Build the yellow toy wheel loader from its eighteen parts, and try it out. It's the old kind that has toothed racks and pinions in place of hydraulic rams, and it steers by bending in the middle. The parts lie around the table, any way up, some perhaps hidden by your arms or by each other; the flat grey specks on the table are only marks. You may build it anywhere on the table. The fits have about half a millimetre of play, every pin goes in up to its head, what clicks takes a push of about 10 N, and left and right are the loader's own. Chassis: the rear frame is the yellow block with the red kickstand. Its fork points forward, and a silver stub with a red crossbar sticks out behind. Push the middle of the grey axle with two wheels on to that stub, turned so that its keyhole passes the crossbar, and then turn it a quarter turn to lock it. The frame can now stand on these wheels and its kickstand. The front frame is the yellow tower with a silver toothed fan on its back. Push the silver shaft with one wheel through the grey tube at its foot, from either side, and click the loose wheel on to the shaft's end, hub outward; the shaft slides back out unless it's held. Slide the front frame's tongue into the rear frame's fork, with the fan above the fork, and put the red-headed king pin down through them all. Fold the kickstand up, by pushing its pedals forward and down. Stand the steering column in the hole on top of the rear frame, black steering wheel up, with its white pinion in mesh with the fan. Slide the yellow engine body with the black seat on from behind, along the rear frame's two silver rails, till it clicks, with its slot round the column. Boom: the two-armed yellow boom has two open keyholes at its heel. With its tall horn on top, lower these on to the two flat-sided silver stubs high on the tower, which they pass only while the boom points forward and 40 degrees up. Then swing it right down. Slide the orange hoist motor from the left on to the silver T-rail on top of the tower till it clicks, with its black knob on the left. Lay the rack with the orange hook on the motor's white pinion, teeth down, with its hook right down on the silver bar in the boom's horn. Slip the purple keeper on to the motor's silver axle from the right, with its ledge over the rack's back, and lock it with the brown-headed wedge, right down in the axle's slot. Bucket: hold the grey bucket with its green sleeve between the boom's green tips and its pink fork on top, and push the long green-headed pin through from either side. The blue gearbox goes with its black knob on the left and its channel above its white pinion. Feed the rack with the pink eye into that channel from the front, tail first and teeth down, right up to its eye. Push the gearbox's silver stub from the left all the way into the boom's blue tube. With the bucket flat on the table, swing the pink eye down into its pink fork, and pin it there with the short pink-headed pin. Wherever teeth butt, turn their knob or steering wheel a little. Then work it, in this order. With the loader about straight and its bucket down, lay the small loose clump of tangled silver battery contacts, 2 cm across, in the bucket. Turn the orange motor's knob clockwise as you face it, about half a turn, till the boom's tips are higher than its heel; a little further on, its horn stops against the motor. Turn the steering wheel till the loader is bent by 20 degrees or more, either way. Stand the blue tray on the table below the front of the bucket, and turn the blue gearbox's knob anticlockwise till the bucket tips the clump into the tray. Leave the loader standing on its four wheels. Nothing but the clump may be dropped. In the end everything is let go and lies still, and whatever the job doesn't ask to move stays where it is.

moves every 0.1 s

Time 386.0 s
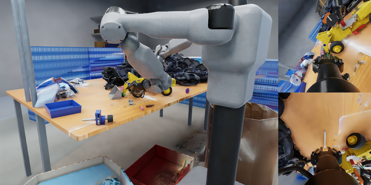C514 R509569587450582472554504416025e618468570 L480563522440533573563575518028e478482417

R508491504491499510500
R508499504489499511500
R506501507489500512500
R501502504493501508500
R499506503497501503500
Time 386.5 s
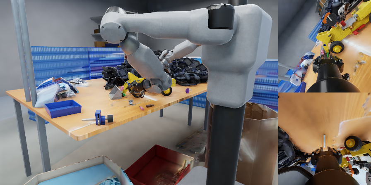C514 R512568588438568460554500416025e624476572 L480563522440533573563575518028e478482417

R494502498
R494504497499500501500
R495504497499500502500
R497502499
hold
